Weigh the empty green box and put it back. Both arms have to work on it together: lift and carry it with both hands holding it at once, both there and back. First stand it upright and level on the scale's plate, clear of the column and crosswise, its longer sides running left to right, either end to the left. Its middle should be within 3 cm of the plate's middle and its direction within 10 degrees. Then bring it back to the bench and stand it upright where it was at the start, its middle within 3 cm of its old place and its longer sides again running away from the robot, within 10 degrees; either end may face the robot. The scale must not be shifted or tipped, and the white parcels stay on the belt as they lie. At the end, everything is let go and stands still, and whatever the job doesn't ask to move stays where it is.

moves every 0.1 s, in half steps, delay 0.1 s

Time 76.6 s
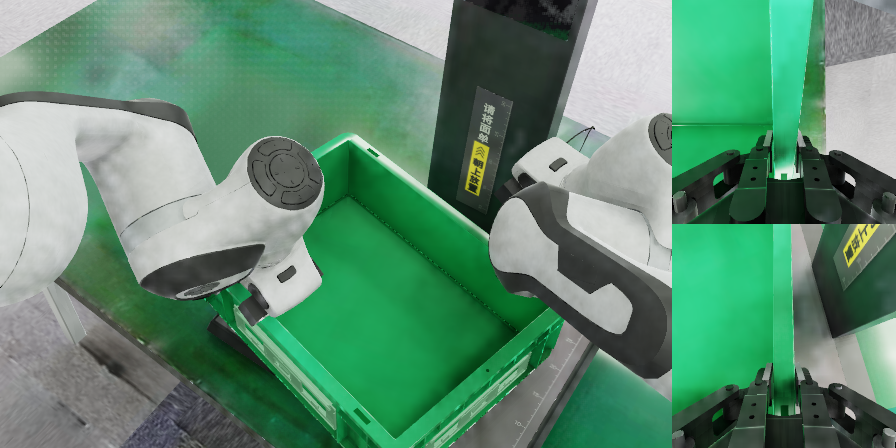C550 R559693393475593529574499567017e565598263 L469694387470590532427499431017e426571293

R581510599504466509490 L605504480499468498490
R564524584505476506490 L590520492495476496490
R553532570504484505490 L575530503494484495490
R543522553504492505490 L560524509494492495490
R538510539505496504490 L551514511496496495490
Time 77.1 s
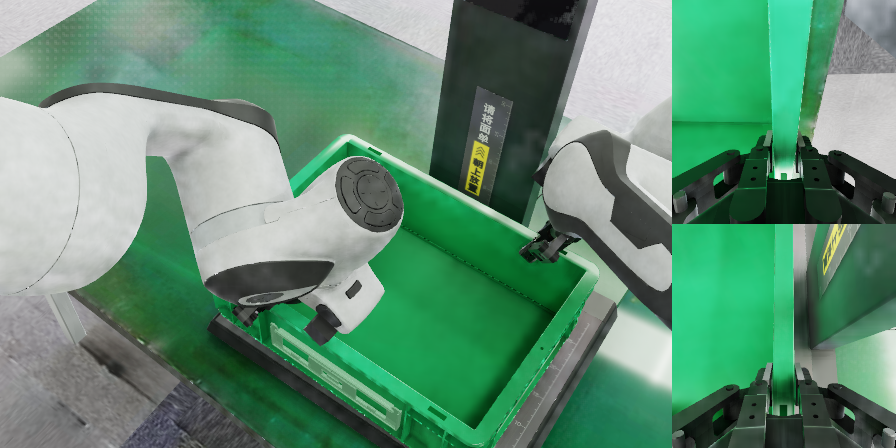C550 R567696402467592523560501580017e570611272 L479696382463589528440500420017e429571299

R536498533505498504490 L547500512
R533490530507500502490 L546494510
R532488529506500501490 L544490509
R531488527 L543492510
R529490525 L540492510
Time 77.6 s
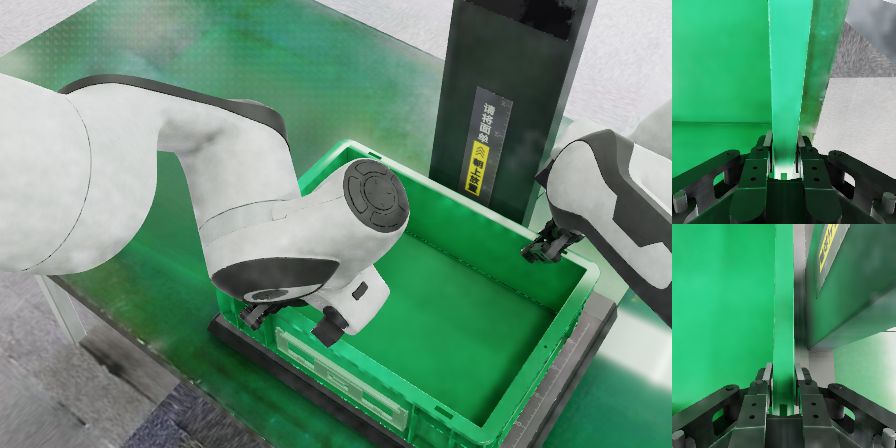C550 R568698404466591523558501581017e571614274 L480698382463589526442499419017e429571304

R525490523 L534494509
R520490520 L529496508498502494490
R512492516 L521498504498502494490
R503492510 L513498500
R498494507 L505500496
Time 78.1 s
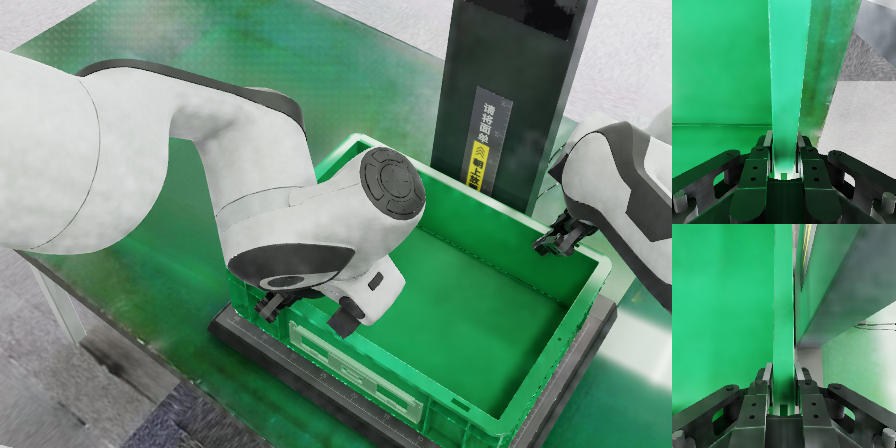C550 R572697406466591524558501581017e571617276 L485697384464590526442500418017e430572308

R495494504 L504502495
R494496502 L502502493
R494496502 L502502493
R495504504 L504510495
R496514505 L506520498
R498520507 L507526500
R500526510 L508532501
R499528508 L508532501
